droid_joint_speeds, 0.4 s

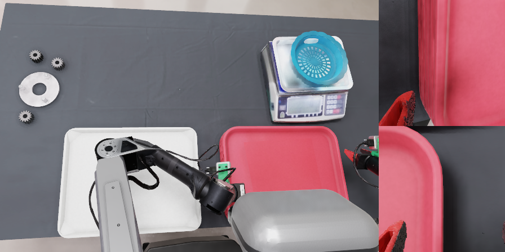R joints 9 78 -44 -57 -40 65, 312 -495 142, 59 -1 -81, -2 -100 0, 54. L joints -16 167 -36 39 90 -125, 206 -34 140, 7 -40 -91, -2 -92 40, 54. Camera 183 206 1010, 27 -14 -95, -7 -99 13

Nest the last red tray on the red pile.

done
